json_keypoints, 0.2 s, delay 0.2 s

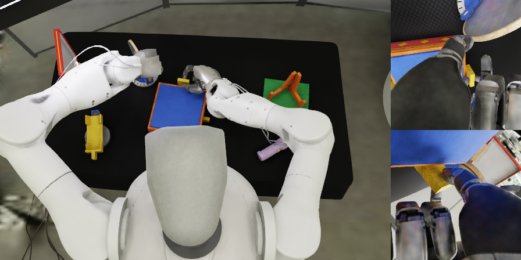R 547 52 95, 11 67 -74, -99 16 0, 11, tips -38 -86 195, -37 -104 195, -22 -79 98, -2 -81 91, 17 -86 81. L 545 175 176, 42 25 -87, 53 -85 2, 29, tips -43 78 195, -42 114 195, -24 80 97, -4 80 92, 15 86 82. Camera -12 -11 1218, 31 1 -95, 3 -100 0
{"right": {"points": [533.8, -28.5, 183.3, 562.4, 49.1, 95.0, 531.3, 54.2, 95.0], "thumb": [-38.2, -85.9, 194.9], "index": [-37.2, -103.8, 194.9], "middle": [-22.3, -79.4, 97.5], "ring": [-2.1, -80.6, 90.8], "little": [16.8, -86.4, 81.5]}, "left": {"points": [495.1, 146.0, 281.1, 558.4, 155.0, 176.7, 532.5, 196.0, 175.8], "thumb": [-43.2, 78.2, 194.9], "index": [-42.3, 114.3, 194.9], "middle": [-24.2, 79.9, 97.2], "ring": [-4.3, 80.0, 92.3], "little": [14.9, 85.9, 82.0]}}

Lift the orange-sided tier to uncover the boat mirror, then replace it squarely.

{"right": {"points": [534.2, -28.3, 193.0, 557.1, 50.3, 104.7, 537.4, 53.5, 104.7], "thumb": [-38.2, -85.8, 195.0], "index": [-37.3, -103.9, 194.9], "ring": [-2.2, -80.7, 90.7]}, "left": {"points": [487.3, 155.5, 286.6, 548.9, 158.6, 180.1, 518.1, 203.9, 177.7], "thumb": [-43.6, 77.4, 195.2], "index": [-42.7, 115.5, 195.3]}}
